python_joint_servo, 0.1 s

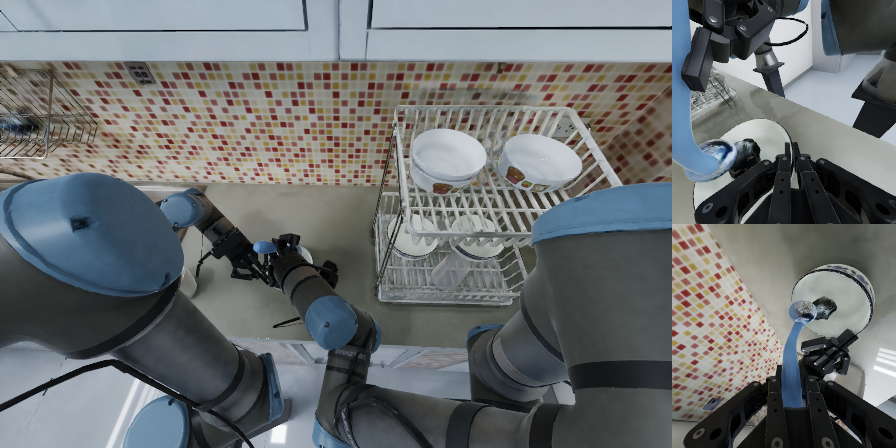R joints -9 -104 -135 24 54 158, 377 178 203, 69 54 -48, -71 36 -61, 29. L joints -63 -105 -118 -97 69 176, 342 223 70, -49 -65 -58, -70 69 -18, 7. Camera 75 -7 758, 57 5 -82, 5 -100 -2
right.servo_j([-0.165, -1.810, -2.349, 0.422, 0.934, 2.756])
right.gripper.move(0.029)
left.servo_j([-1.095, -1.838, -2.064, -1.688, 1.200, 3.078])
left.gripper.move(0.007)

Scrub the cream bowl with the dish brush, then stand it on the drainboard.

right.servo_j([-0.209, -1.794, -2.349, 0.330, 1.051, 2.856])
right.gripper.move(0.000)
left.gripper.move(0.000)
